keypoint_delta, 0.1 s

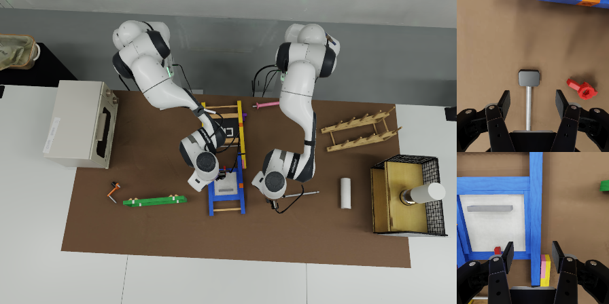R -86 1375 259, 0 100 0, -100 0 -6, 55. L 189 1383 186, 8 100 0, -16 1 99, 65. Camera 1449, 0 96 27, 100 0 0

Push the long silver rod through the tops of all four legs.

R500500500504500500495500500 L492506489505499499498502508
